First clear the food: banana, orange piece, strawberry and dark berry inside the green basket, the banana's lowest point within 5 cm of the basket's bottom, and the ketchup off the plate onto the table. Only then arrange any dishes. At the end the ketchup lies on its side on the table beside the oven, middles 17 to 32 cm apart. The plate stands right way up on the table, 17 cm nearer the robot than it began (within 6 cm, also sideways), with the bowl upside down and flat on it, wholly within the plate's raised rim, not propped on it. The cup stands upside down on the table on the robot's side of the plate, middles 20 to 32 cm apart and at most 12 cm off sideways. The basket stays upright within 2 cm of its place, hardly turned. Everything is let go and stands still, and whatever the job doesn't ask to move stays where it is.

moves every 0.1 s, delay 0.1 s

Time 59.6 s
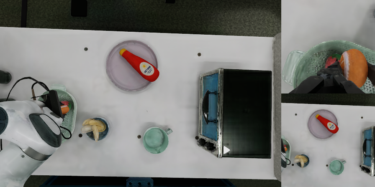C587 R415700237500600500525500403035e484556167

R482524467
R491535478
R498544488500501500490
R502548494
R503539497
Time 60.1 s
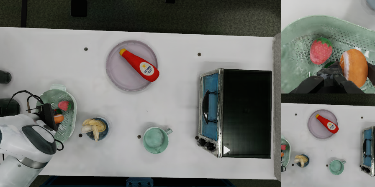C587 R410711229500600500523500403035e479559169

R503533497
R501525498
R500520499
R499517500
R499515500
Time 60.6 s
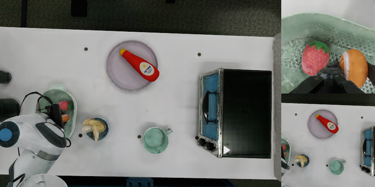C587 R410723228500600500523500403035e476564174

R500512500
R500511500
R500510500
R500510500
R500509500
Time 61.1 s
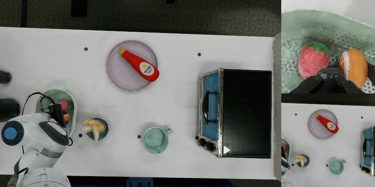C587 R410727228500600500523500403035e475567176

R500507500
R500504500
hold
hold
hold
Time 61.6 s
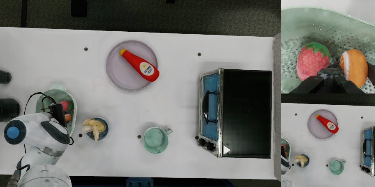C587 R410729228500600500523500403035e474568177

hold
R501499500500500500529
R501499500500500500529
R501499500500500500529
R500499500500500500522
R500499500500500500510
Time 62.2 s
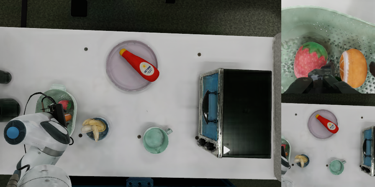C587 R410729228500600500523500403064e474568177

hold
hold
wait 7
R501477499
R501454499
R506433497500499500500
